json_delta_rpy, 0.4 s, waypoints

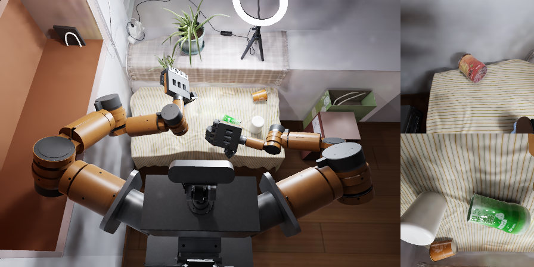R 375 -101 82, 48 -11 -87, -69 -66 -30, 66, tips -93 -69 153, -117 -141 153, -90 -157 152, -37 -90 43, -19 -109 34. L 546 160 247, 2 48 -88, 79 53 31, 118, tips -95 57 161, -154 182 141, -129 204 139, -37 90 42, -19 109 34. Camera -221 3 1391, 42 0 -91, 1 -100 1

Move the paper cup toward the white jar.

{"right": {"position": {"x": -7.9, "y": -25.9, "z": 2.5}, "rotation": {"roll": -20.3, "pitch": -18.7, "yaw": 17.3}, "thumb": {"thumb_x": 0.4, "thumb_y": -0.2, "thumb_z": -0.2}, "index": {"index_x": 0.1, "index_y": 0.2, "index_z": -0.2}, "middle": {"middle_x": -0.2, "middle_y": -0.3, "middle_z": 0.0}, "ring": {"ring_x": 0.2, "ring_y": 0.0, "ring_z": 0.6}, "little": {"little_x": 0.0, "little_y": -0.1, "little_z": 0.2}}, "left": {"position": {"x": 0.0, "y": 0.1, "z": -0.1}, "rotation": {"roll": -0.1, "pitch": 0.1, "yaw": 0.0}, "thumb": {"thumb_x": 0.4, "thumb_y": -0.4, "thumb_z": 0.2}, "index": {"index_x": -0.1, "index_y": 0.1, "index_z": 0.0}, "middle": {"middle_x": -0.4, "middle_y": 0.4, "middle_z": -0.2}, "ring": {"ring_x": 0.0, "ring_y": 0.2, "ring_z": 0.4}, "little": {"little_x": 0.0, "little_y": -0.1, "little_z": -0.2}}}
